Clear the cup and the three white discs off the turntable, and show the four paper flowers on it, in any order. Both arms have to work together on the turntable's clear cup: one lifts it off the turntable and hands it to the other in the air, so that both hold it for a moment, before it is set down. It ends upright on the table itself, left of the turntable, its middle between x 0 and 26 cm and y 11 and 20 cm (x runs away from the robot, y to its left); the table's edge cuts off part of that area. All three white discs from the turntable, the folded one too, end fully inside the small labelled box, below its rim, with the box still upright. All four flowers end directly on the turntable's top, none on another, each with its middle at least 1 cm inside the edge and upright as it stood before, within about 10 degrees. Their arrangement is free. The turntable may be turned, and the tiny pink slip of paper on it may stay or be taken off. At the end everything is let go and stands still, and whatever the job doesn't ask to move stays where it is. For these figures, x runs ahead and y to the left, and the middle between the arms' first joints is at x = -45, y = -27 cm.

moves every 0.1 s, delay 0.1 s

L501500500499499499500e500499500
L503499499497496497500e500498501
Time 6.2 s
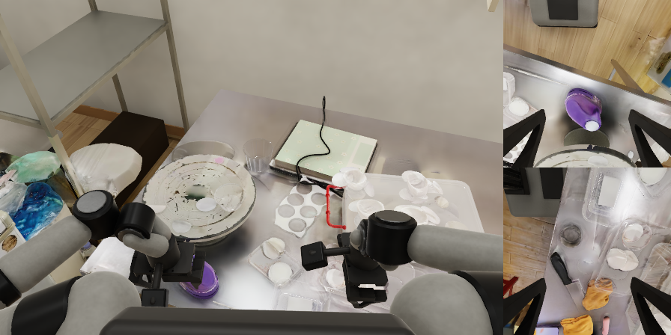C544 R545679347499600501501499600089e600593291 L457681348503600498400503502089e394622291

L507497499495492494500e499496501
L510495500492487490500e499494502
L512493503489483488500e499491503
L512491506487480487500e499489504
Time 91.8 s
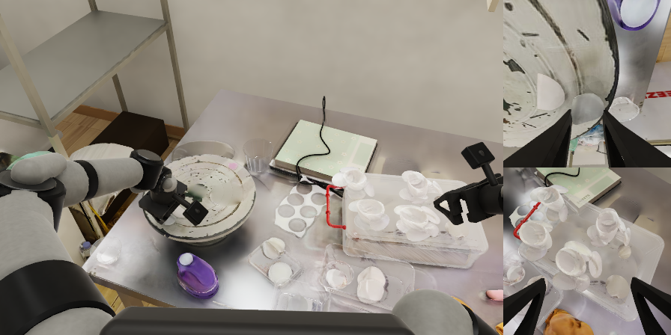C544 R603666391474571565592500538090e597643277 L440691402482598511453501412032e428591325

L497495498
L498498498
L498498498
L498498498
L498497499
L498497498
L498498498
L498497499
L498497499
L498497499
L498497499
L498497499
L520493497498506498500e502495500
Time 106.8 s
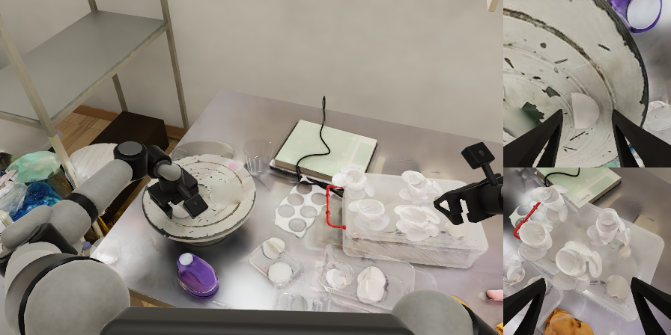C544 R603666391474571565592500538090e597643277 L448695408498600503428500431052e421619325

L500505500
L500505500
L500506500
L499506500
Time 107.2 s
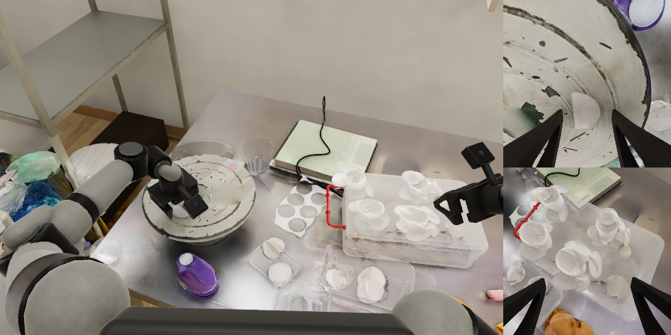C544 R603666391474571565592500538090e597643277 L448695408498600503428501431052e422619325

L500505500
L500505500
L500506499
L500506499
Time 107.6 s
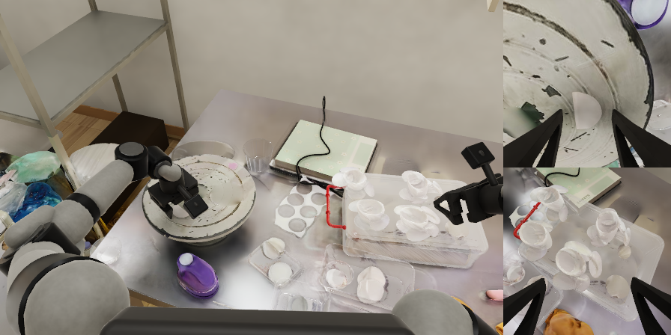C544 R603666391474571565592500538090e597643277 L448696409498600504427501431052e422620326

L500505499
L500504499
L500504499
L500504499
L500503499
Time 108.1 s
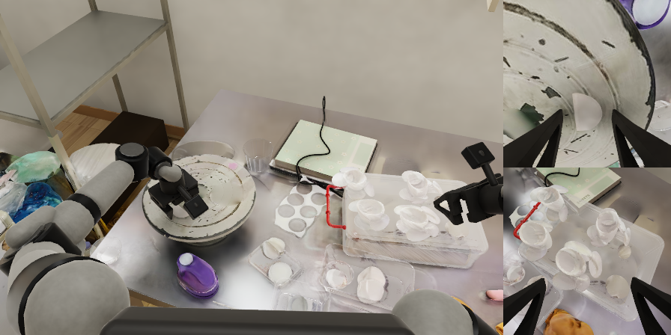C544 R603666391474571565592500538090e597643277 L448696409498600504427501431052e422620326

L500502499
L500502499
L500502499
L500502499
L500502499
L500502499
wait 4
L500501499500500500495
L500501499500500500495
L501501499500500500491
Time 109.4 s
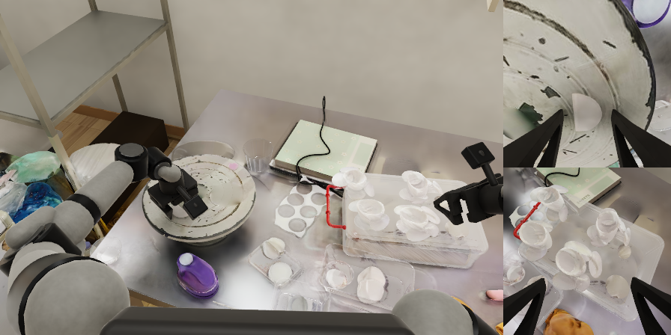C544 R603666391474571565592500538090e597643277 L447696409498600504428501431048e422620326

L503501500500500500491
L503501500500500500491
L504501499500500500491
L505500499500501500491
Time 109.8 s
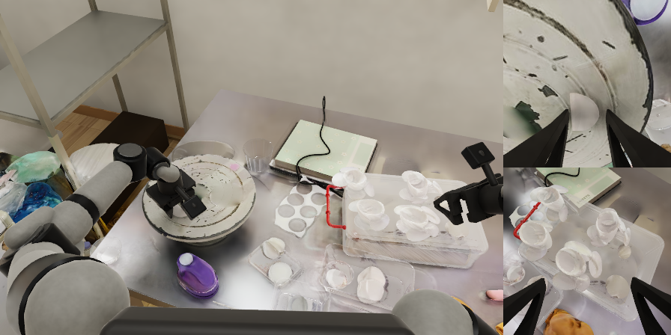C544 R603666391474571565592500538090e597643277 L446696409497600504428500431036e422620325

L504501499500500499491
L505501499500500499491
L505501499500501500491
L506501499500501499491
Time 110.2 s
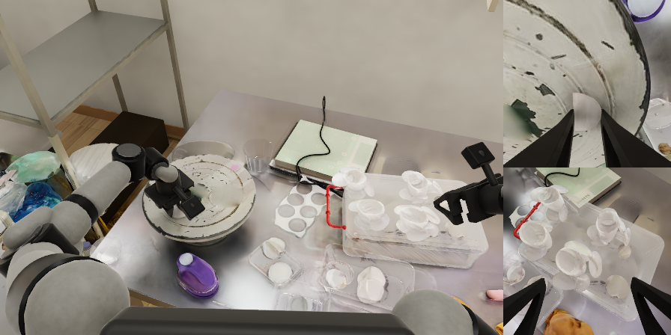C544 R603666391474571565592500538090e597643277 L445696409497600504428500430027e422620325

L506501499499501499495
L506501499500501499495
L508496500500501499495
L507493500500501499505
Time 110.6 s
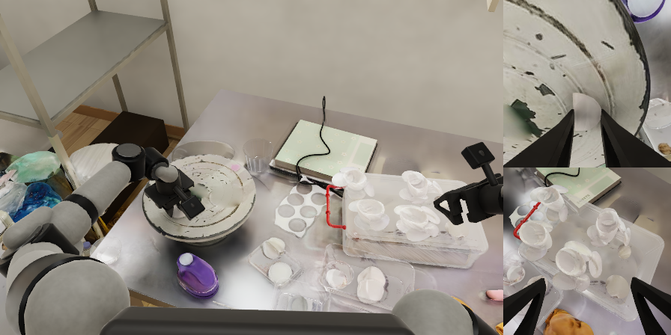C544 R603666391474571565592500538090e597643277 L446696409497600504428500430027e422620325

L505488499
L502482500
L497479502
L496481502
